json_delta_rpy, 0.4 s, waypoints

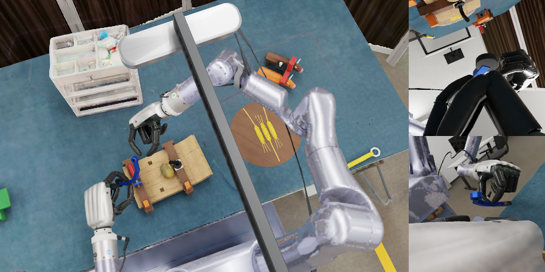R 348 81 223, -82 52 -23, 56 67 -49, 21, tips -12 98 110, -31 113 140, -31 74 86, -43 74 67, -58 71 57. L 305 138 186, 29 -94 -16, 90 22 37, 8, tips 17 99 109, 42 104 136, 34 77 77, 47 83 63, 62 81 51. Camera -24 59 1262, 33 -12 -94, -35 -94 0

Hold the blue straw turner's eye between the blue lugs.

{"right": {"position": {"x": -2.5, "y": 7.8, "z": 14.7}, "rotation": {"roll": 6.4, "pitch": 4.8, "yaw": -2.2}, "grip": 0.28, "thumb": {"thumb_x": 0.2, "thumb_y": 0.2, "thumb_z": -0.6}, "index": {"index_x": 0.1, "index_y": -0.7, "index_z": -0.3}, "middle": {"middle_x": 0.1, "middle_y": 0.0, "middle_z": -0.2}}, "left": {"position": {"x": -0.7, "y": -0.6, "z": 0.2}, "rotation": {"roll": -0.2, "pitch": 0.0, "yaw": 0.0}, "grip": 0.00, "thumb": {"thumb_x": 0.1, "thumb_y": 0.0, "thumb_z": 0.2}, "index": {"index_x": 0.2, "index_y": 0.8, "index_z": 0.5}}}
